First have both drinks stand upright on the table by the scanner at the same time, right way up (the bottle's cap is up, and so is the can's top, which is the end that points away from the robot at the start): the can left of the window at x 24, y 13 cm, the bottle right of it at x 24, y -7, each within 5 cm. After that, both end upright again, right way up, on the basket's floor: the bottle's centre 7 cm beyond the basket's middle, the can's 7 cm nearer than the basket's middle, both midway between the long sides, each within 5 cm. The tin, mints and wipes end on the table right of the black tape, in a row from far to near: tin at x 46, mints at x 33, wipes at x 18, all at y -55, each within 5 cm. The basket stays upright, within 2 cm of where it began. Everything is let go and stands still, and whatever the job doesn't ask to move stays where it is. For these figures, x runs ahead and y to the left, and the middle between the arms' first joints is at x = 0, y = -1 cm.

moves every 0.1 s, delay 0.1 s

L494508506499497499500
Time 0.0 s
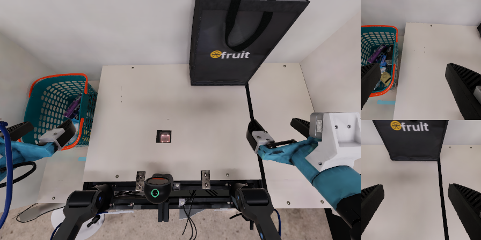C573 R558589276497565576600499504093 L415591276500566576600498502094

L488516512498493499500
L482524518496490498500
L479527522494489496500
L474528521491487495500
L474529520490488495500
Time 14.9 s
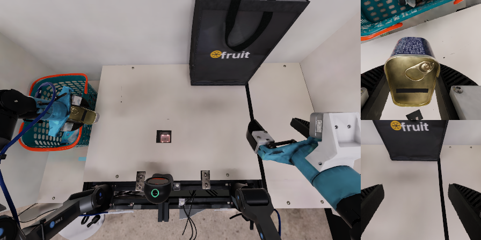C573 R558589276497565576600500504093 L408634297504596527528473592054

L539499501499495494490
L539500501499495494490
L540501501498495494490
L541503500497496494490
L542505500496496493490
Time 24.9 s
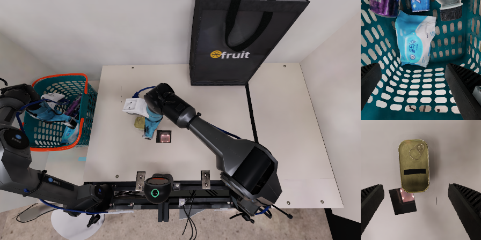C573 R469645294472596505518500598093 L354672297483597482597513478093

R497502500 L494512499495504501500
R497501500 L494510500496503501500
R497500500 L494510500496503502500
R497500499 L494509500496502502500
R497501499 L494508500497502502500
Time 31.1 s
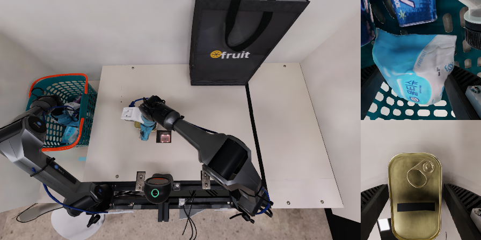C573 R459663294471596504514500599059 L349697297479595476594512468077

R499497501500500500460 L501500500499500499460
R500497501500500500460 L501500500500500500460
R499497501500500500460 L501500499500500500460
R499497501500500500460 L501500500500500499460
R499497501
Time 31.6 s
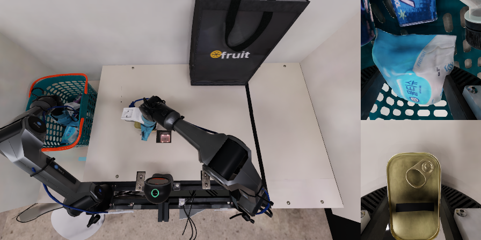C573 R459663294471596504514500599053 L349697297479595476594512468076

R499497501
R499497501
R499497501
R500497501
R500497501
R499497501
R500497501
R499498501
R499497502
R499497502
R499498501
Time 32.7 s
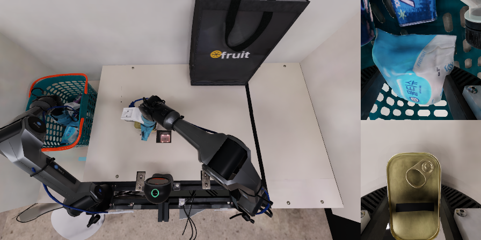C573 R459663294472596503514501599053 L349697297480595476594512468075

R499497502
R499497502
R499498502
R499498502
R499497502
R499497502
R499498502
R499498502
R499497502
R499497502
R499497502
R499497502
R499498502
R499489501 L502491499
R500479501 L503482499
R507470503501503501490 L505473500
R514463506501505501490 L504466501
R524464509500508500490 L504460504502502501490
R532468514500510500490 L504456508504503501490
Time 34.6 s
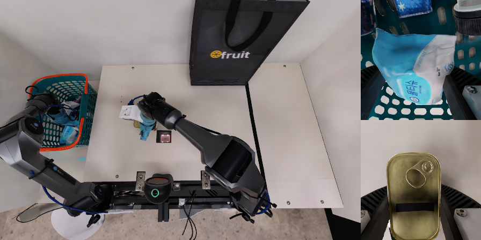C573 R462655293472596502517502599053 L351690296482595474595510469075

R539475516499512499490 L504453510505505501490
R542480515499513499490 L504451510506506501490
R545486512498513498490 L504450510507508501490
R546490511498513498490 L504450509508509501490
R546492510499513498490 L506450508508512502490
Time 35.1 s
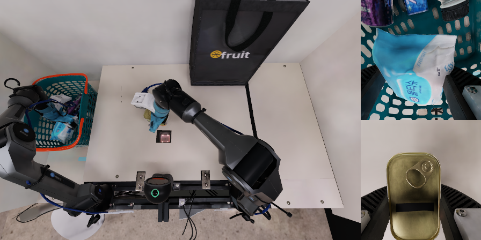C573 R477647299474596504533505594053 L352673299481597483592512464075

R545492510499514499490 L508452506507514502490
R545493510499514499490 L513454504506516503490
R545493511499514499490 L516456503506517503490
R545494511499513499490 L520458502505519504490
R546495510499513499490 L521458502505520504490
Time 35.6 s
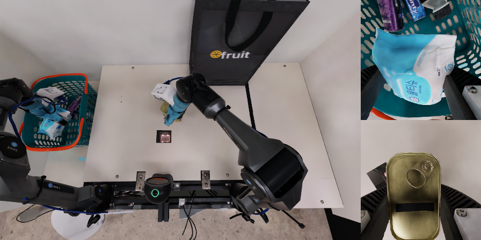C573 R492644303476597507548506587053 L356657301477597494584517449075

R546496508499513499490 L525461502505521505490
R546497507499514499490 L527463502505522505490
R545497507500514499490 L531466503504522505490
R545497507500514499490 L533468503504522505490
R546497507500514499490 L536473503503522504490
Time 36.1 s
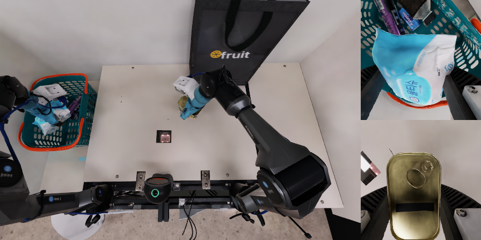C573 R511643307478597509565507576053 L368642302473596508562524426075

R546498508500514499490 L538476502503522504490
R546498507500513499490 L539481503503522504490
R546498507500513499490 L540484503502521504490
R546499506500513499490 L541487504502521504490
R546499505500514499490 L541489504502520504490
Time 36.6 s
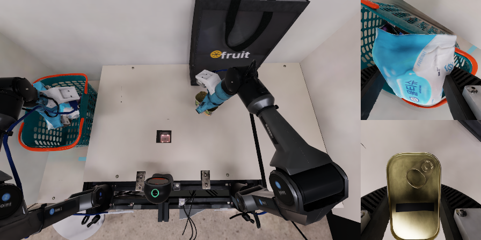C573 R529642311480597513578507562053 L384635302474595517537526411075

R546499504500514499490 L541492503502520504490
R546499504501513499490 L541493503502519504490
R546499504501513499490 L540494503501519504490
R546499504501513499490 L539495504501519504490
R545499505501513499490 L538496503501519504490
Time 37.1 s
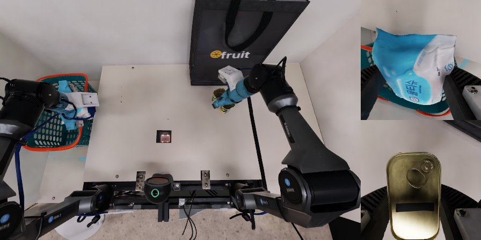C573 R546641314483597517589507546053 L403635304478595522512525404075

R545499505501513498490 L539498502501518504490
R545499505501513498490 L539499502501518504490
R545499506502514499490 L539499502501518504490
R546499508502514499490 L538500502501518504490
R546500509502514499490 L539501502501518503490
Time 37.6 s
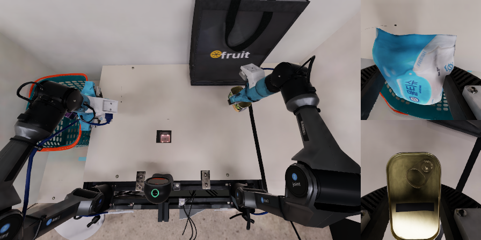C573 R562641316487597519595507531053 L418636304481595525490524403075

R546501510502514499490 L539503502500517504490
R546501510502514498490 L539504503500517504490
R546501511502514498490 L540504503500517504490
R546501512502514498490 L540502504501517503490
R547501513503514498490 L541501505502518503490
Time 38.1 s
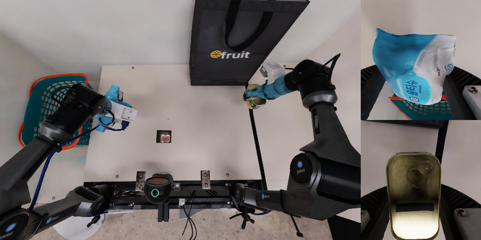C573 R580642320492597522599506511053 L437639303484595526465519408075

R547502513502514498490 L541502505502518503490
R546502514502513498490 L542503505502517503490
R546503515502513497490 L542503506502517503490
R545504514502513497490 L543504506502517503490
R545505514501514497490 L542505505502517503490
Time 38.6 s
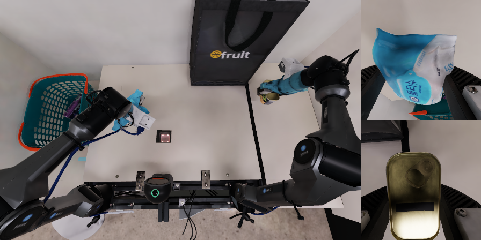C573 R597644326497597525600505493053 L453643302486596525444514418075

R544507515501514497490 L541509504503516503490
R544508516501513497490 L540511504503516503490
R542510515501513497490 L537516505503515502490
R542512514501513497490 L535519506504514502490
R539516513501512497490 L527519507504510501490
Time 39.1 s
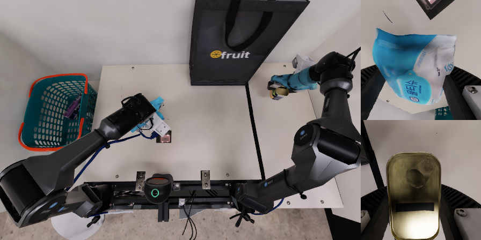C573 R612648333504596526597503476053 L467652301486596525429508430075

R534518511501510497490 L520517507504507500490
R526513508501507497490 L512510507504505499490
R520512507502505497490 L507509506504503499490
R517511506503504497490 L505510505504502499490
R515509505503504497490 L504510505504502499490
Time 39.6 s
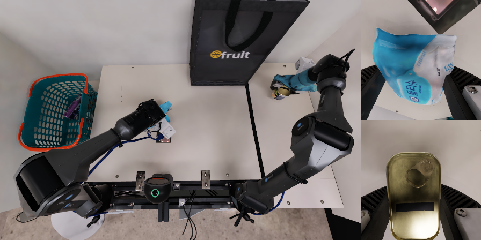C573 R620656337507597525594502467053 L471658302487596526425508434075

R512509503502503497490 L504508504503502499490
R509510500501502498490 L504505504503502499490
R507510499 L504504504503502499490
R507510498 L504503504503502499490
R507509499 L503501504503502499490
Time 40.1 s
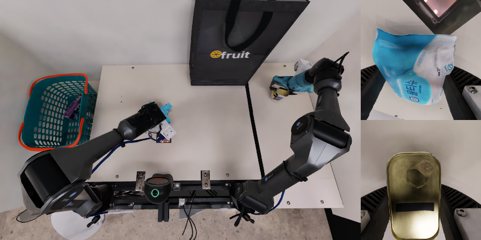C573 R621660337508596526594501465053 L471661302488596527425509434075

R507509499 L503501504503501500490
R507508499 L502501503503501500490
R506505499 L502501503
R506502499 L503500502
R506501498 L503500502
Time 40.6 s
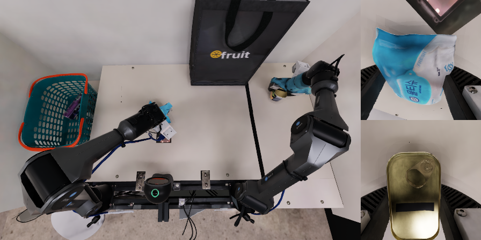C573 R621663338508596526594501465053 L471662302488595528425509434075

R506501498 L503500502
R506501498 L503500502
R506501498 L502500502
R506501498 L502500502
R506501498 L502500501
R505501498
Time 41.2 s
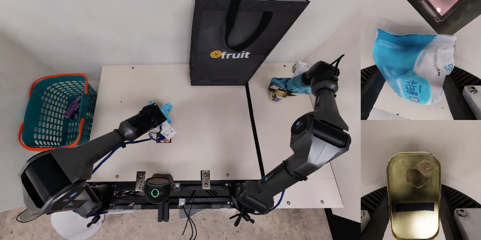C573 R622663338509596526594501465053 L472662302488595529425510435075

R504501498
R504501498
R504501498
R504501498
R503501497
R502501497
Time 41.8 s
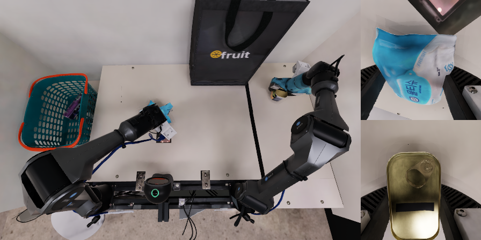C573 R622663338509596527594501465053 L472662303488595529425510435075

R501501497
R501501497
R501501497
R501501498
hold
hold
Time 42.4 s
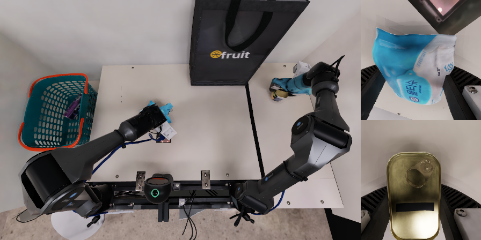C573 R623663338510596527593500464053 L472662303488595530424511435075

hold
hold
R499501499499500500540 L500500500500500500519
R499500499499500500540 L500500500500500500519
R499501499500500500534 L500500500500500500515
R498501500500500501514
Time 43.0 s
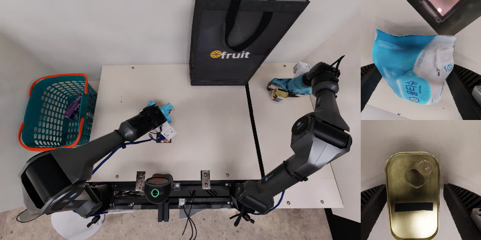C573 R623663337511596527594499465091 L472662302488595530424510436092

R498500500
R498500501
R498500501
R497500501
R497500501
R497500501
R497489501 L499489500
R497479501 L498479499
R496468501 L495469498
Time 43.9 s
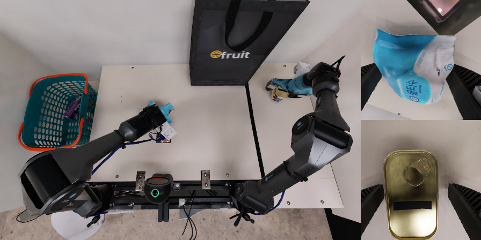C573 R623661337510596526594500465093 L472660303488595530424511436092

R496461501501499500500 L493464497499498499500
R488461496501498499500 L485464497498495497500
R481463492502496499500 L478465497498491495500
R472469489501494500500 L469469499498487494500
R465476487500493501500 L465473501497485492500
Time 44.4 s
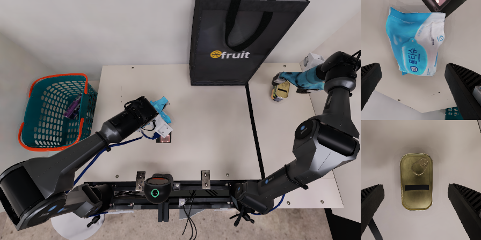C573 R621645334511595529594499466093 L466646303491595530429515431092

R459484486499492502500 L463479502497483491500
R457488486499491502500 L461483501497482491500
R455491487499491502500 L460488500497481491500
R454492488500491502500 L458492499496480491500
R454493490500491502500 L458495499496479490500
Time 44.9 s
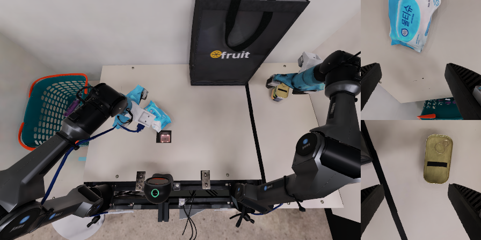C573 R606639327508596528597499476093 L450638305496596528451523416092

R455493491501490502500 L459496499496479490500
R455494493501490502500 L459497499496479490500
R454495493501490502500 L459497499497479490500
R453496495500490502500 L459498499497479489500
R453497495500490502500 L460498499497479489500
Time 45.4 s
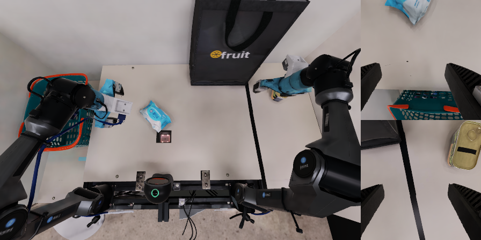C573 R589636322503596528599500488093 L432636306501597526483526405092

R452498496500491502500 L461499500498480489500
R452499495499491502500 L462499500498480489500
R452499495499491502500 L462499499499480489500
R453500494499491501500 L462499499499479489500
R454500493499491501500 L462499500500479489500
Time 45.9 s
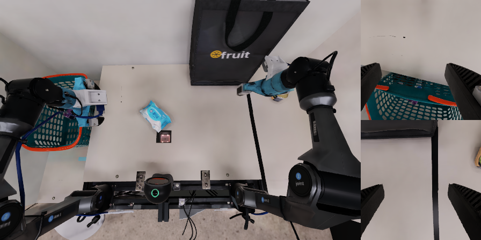C573 R571634319498596528600502501093 L415635307506596527516525405092

R454501493499491501500 L462500501500480489500
R455501494499491501500 L462500501500480489500
R456501493499491501500 L462501502500480489500
R456501493499490500500 L462502503501479488500
R456501493499490500500 L462502504501479487500
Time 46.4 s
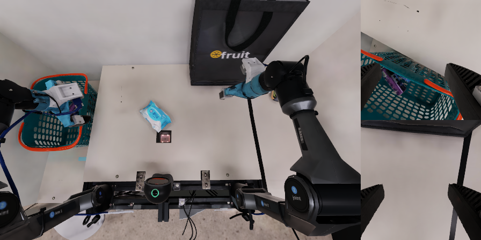C573 R553634317493596527599503514093 L397635307510595530547523414092

R456501493499491500500 L462503504501479487500
R456502492498491500500 L461504504501479487500
R456502491499491500500 L462506503501479486500
R456502492499491500500 L463508503501479486500
R456502492499491500500 L465511503501479485500
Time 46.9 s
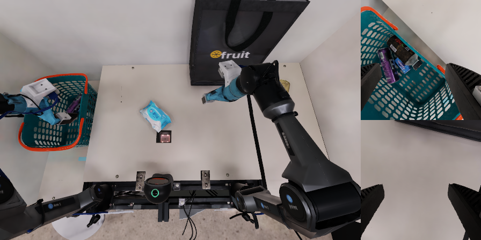C573 R535634314490596525596503527093 L380638307514592537573515433092

R456502493499491500500 L466514503501479484500
R456502494500491500500 L468519503500480483500
R456503494500491499500 L471522504500480482500
R456503494500491499500 L476527504499481481500
R456503495500491500500 L480531504499482481500
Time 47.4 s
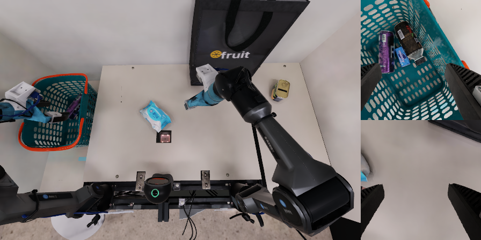C573 R518634310487596524592503540093 L366647307521589541590498457092

R456504494500491500500 L485534505498483481500
R455504493500490500500 L488536505498484481500
R455505493500491500500 L492537506498485482500
R455505493501491500500 L494538506499486483500
R456506493501491499500 L496538507499488486500
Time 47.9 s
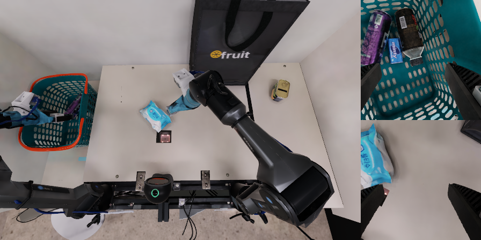C573 R501635307483596523586503551093 L362663308534584542594473478092

R455506493501491499500 L498539506500489487500
R455508494501491499500 L501535505500492490500
R456510493500491499500 L505532504500494492500
R470508495500494499500 L504520502501496495500
R474510495499495498500 L504513502501498497500
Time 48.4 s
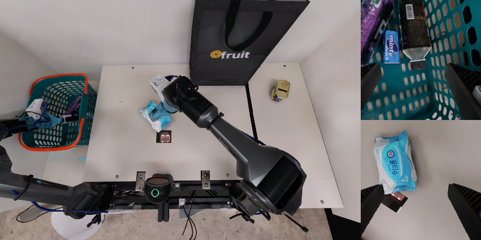C573 R484638304481596522579501561093 L362677309539580545592462488092

R476511496499496498500 L504508502
R476512496499496498500 L504507502
R482510496499496498500 L504506501
R486510497499497498500 L504504501
R488511498499498498500 L503503501
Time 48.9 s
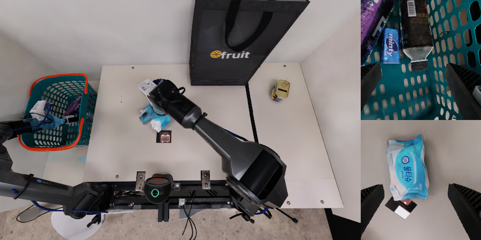C573 R477641303482596521576500565093 L362679309538580546592463489092

R489511498499498498500 L503503501
R490511498499498498500 L503502501
R490510498 L503502501
R492510498 L503502501
R493510499 L503502501
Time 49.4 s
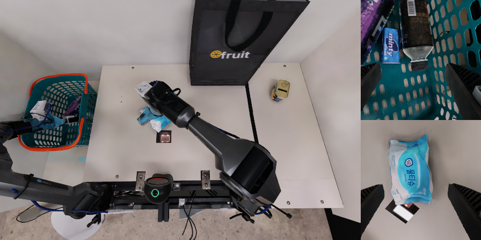C573 R475644303484597519576500565093 L362679309538580546592463489092

R494510500 L503502501
R494508500 L503502501
R495507499 L503502501
R496506498 L502501500
R496506498
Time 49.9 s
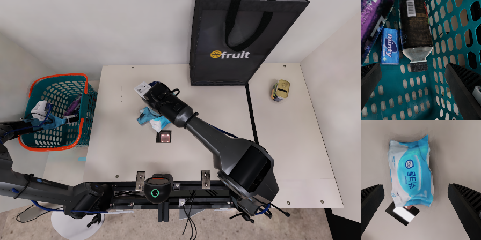C573 R474645304483597520576500565093 L363679309539580546592462489092

R496506498
R496506498
R496506498
R496506498
R496506498
R497505498
R498503499
R499502499
